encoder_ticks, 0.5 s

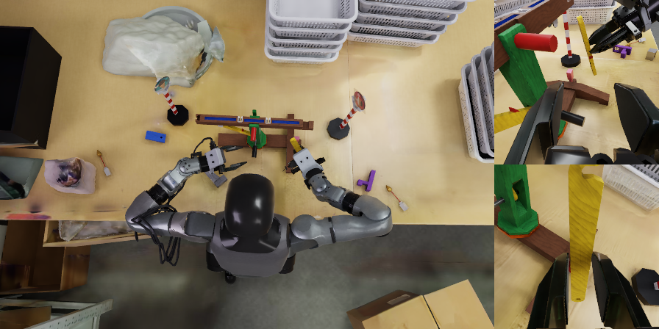R joints -88 -97 110 -45 69 -6 -27, 275 -125 153, 78 40 -48, 55 -80 23, 17. L joints -9 77 -8 -37 -60 5 -31, 227 53 203, 35 -92 -17, -94 -33 -10, 42. Camera -48 9 1340, 21 2 -98, 10 -100 0
1048,944,3294,1534,2837,1977,1741,17,1942,2920,1958,1628,1369,2101,1697,42

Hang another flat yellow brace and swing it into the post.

1154,1257,3252,1487,2849,1836,1206,0,1943,2927,1972,1636,1362,2101,1697,43
